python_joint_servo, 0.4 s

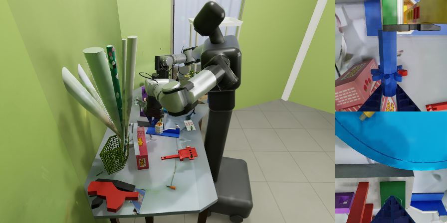R joints -51 -43 42 -104 -69 85 56, 346 -71 133, -1 25 -97, -100 -3 0, 0. L joints -57 71 -61 -120 69 72 114, 337 203 135, 12 -12 -99, -99 -2 -12, 19. Camera 58 1124 886, 17 -81 -57, -98 -20 0
right.servo_j([-0.882, -0.755, 0.732, -1.814, -1.206, 1.478, 0.976])
right.gripper.move(0.000)
left.servo_j([-0.999, 1.239, -1.073, -2.095, 1.198, 1.249, 1.982])
left.gripper.move(0.019)

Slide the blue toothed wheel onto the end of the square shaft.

left.servo_j([-1.007, 1.224, -1.075, -2.094, 1.193, 1.259, 1.969])
left.gripper.move(0.000)
